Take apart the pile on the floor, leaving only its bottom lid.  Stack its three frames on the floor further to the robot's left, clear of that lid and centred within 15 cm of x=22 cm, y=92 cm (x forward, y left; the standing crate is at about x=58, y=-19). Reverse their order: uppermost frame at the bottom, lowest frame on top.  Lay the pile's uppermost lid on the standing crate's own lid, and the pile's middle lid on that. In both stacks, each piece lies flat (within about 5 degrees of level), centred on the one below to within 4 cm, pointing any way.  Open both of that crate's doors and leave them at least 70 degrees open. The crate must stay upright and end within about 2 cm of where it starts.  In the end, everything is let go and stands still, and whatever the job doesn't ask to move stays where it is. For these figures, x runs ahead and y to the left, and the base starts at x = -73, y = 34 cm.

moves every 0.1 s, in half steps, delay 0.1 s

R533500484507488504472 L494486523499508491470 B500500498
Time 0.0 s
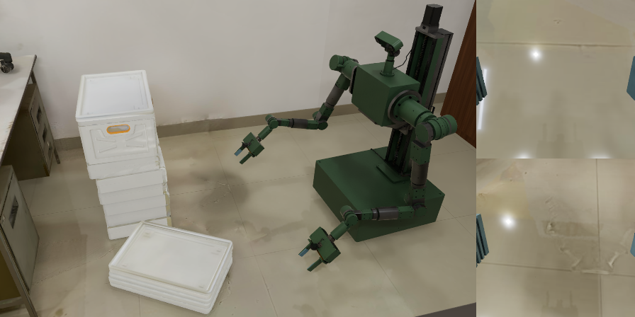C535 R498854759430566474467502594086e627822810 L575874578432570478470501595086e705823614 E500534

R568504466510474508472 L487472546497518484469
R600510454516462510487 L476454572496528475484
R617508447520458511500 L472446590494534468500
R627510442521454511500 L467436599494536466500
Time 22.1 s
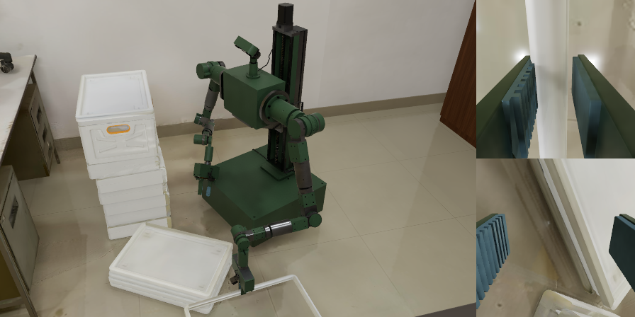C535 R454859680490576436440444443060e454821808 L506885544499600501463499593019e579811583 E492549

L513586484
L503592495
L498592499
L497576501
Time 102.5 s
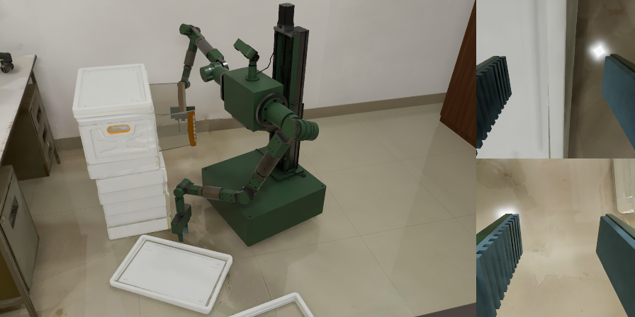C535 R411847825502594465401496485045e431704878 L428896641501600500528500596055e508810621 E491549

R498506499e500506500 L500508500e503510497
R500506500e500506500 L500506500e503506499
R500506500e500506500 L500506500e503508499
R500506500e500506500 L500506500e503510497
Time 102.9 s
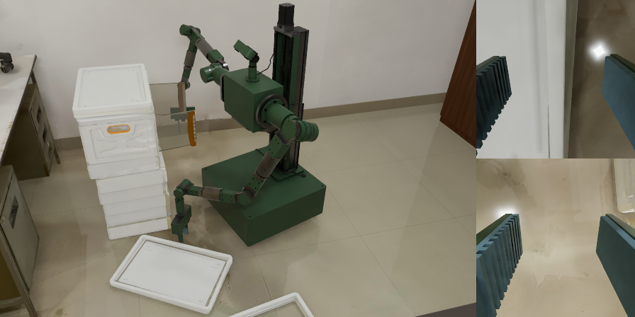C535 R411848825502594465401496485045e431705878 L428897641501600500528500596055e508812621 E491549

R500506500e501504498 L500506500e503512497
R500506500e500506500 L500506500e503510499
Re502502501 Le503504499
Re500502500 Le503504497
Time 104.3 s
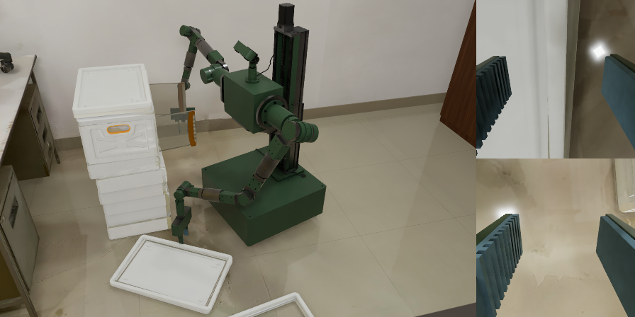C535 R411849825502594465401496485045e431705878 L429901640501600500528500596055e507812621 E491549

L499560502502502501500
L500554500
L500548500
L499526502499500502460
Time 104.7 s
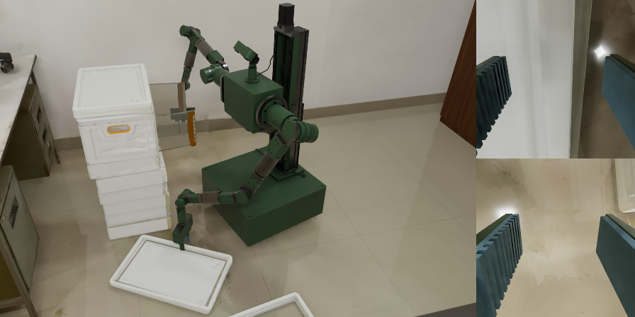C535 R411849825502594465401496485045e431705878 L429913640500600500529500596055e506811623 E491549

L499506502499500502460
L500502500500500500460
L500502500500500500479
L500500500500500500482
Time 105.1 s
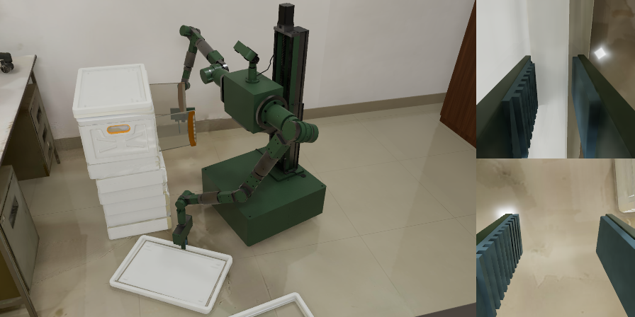C535 R411849825502594465401496485045e431705878 L428914641500600500529500596019e505811624 E491549

L500500500500500500482
L500502500500500500482
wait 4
L500476500
L500450500
L504420495
L508398492
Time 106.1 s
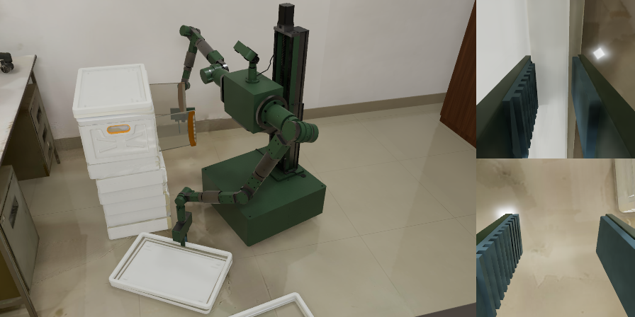C535 R411849825502594465401496485045e431705878 L428907641499600501529499596019e508813622 E491549

L538426453500490500490
L568462414500482500490
L588492392499478497490
L588502392499480497490
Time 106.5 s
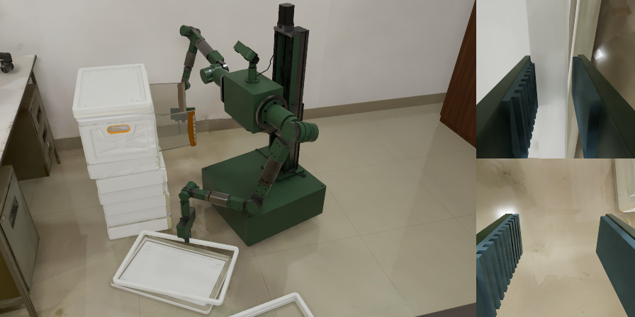C535 R411849825502594465401496485045e431705878 L437893630499600501521499598019e519818612 E491549

L591506391501478498490
L588506392500478500490e595520456
L588506392498478499490e593516462
L590506393499478497490
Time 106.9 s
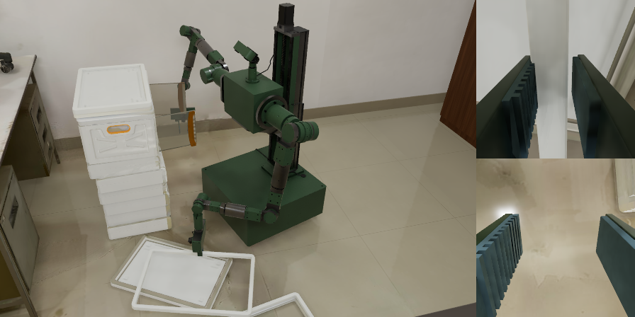C535 R411849825502594465401496485045e431705878 L455894607499600501505499600019e538822600 E491549

L591504391501480498490
L588504392500480500490
L588504392498478499490
L589504395500478500490
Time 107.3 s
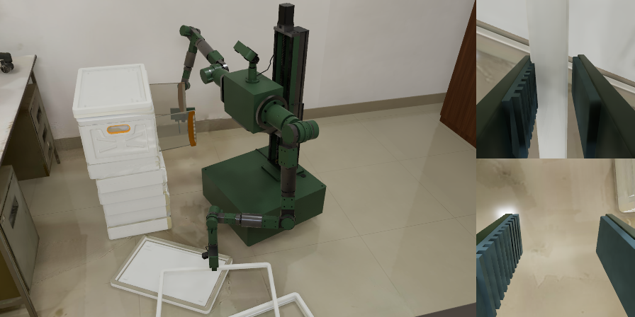C535 R411849825502594465401496485045e431705878 L473894585500600501490499599019e556822591 E491549

L590504393500478500490
L588504392498478499490
L588504392499480497490
L588504392501480498490
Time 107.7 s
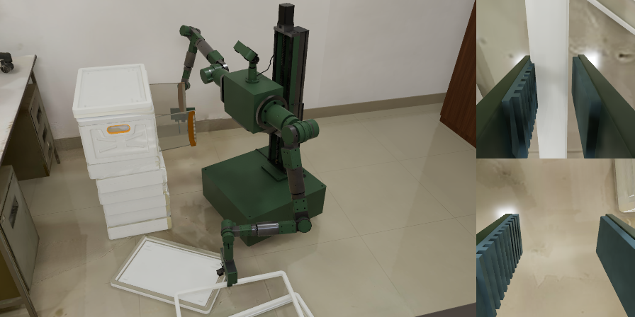C535 R411849825502594465401496485045e431705878 L491895562500600501474499597019e571818583 E491549

L580514400500480500490
L574526410500482500490
L547540446500488500490
L521548476
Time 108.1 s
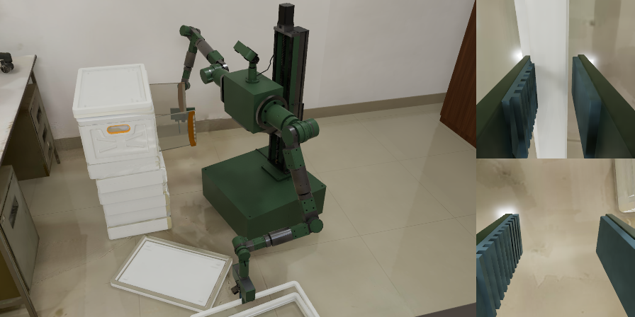C535 R411849825502594465401496485045e431705878 L507899543500600501461499592019e581814578 E491549

L505528493
L501508498
hold
hold
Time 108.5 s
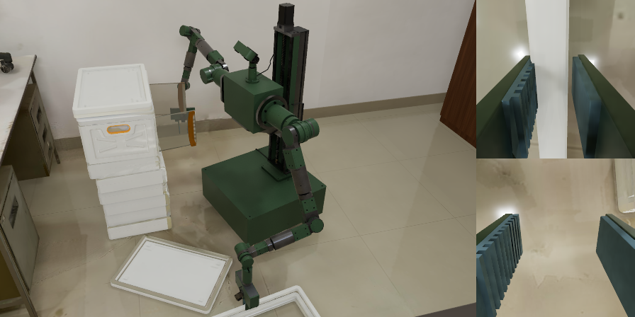C535 R411849825502594465401496485045e431705878 L509904541500600501460499592019e581814579 E491549

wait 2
L500510500
L500522500
L499526502
L497524501
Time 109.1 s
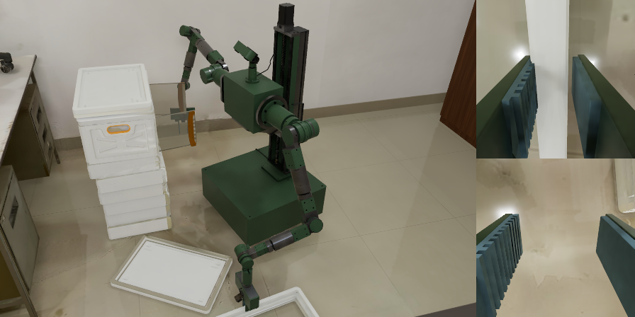C535 R411849825502594465401496485045e431705878 L509906541500600501460499592019e580815579 E491549

L498514499498500499526
L500504500498500499526
L500500500500500500518
hold
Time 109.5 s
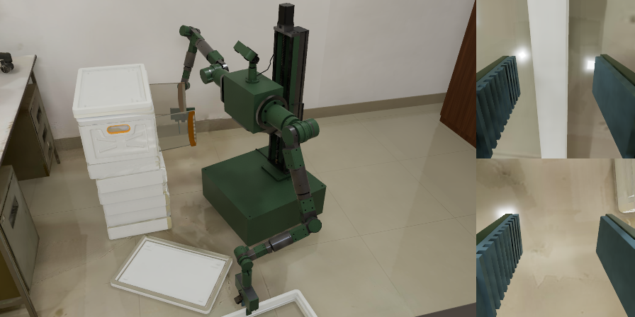C535 R411849825502594465401496485045e431705878 L509909540500600500460500592045e579815580 E491549

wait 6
L500480500
L500458500
L500428500
L503406499
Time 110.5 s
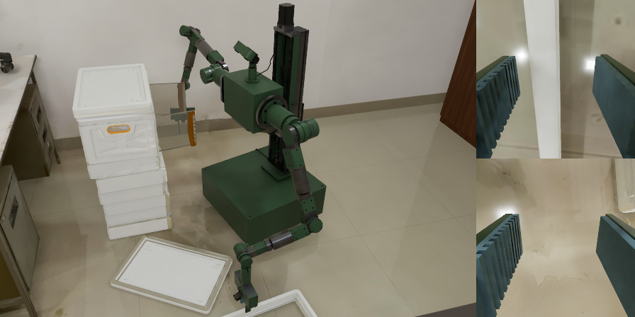C535 R411849825502594465401496485045e431705878 L508902541500600500461500592045e581814579 E491549

L503398499
L501398498
L501422498
L501444498
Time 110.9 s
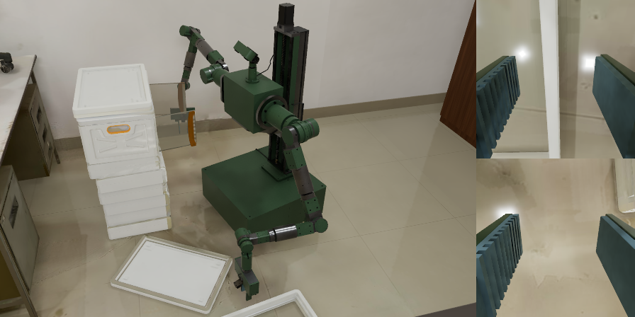C535 R411849825502594465401496485045e431705878 L508882541500600500461500592045e584811575 E491549

L500472500
L500492500
hold
hold
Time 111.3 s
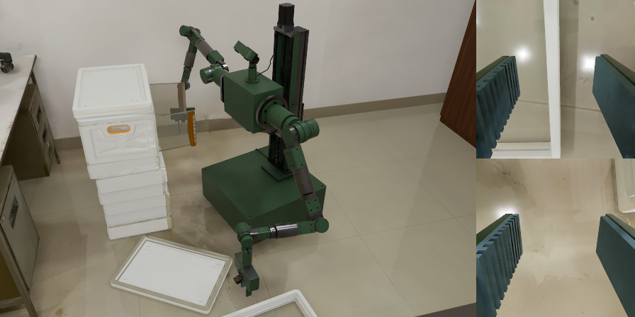C535 R411849825502594465401496485045e431705878 L508876541500600500460500592045e585809573 E491549

hold
hold
hold
hold
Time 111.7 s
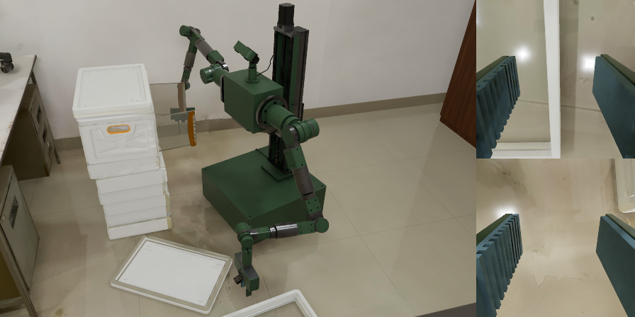C535 R411849825502594465401496485045e431705878 L508876541500600500460500592045e585809573 E491549

hold
hold
hold
hold
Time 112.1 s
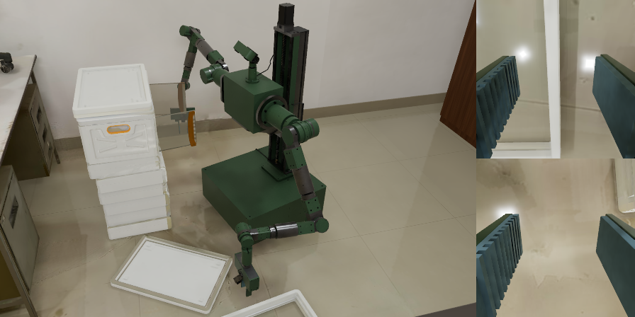C535 R411849825502594465401496485045e431705878 L508876541500600500460500592045e585809573 E491549

hold
hold
hold
hold
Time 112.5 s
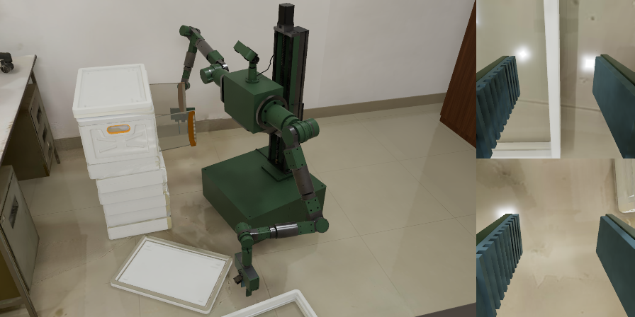C535 R411849825502594465401496485045e431705878 L508876541500600500460500592045e585809573 E491549

done
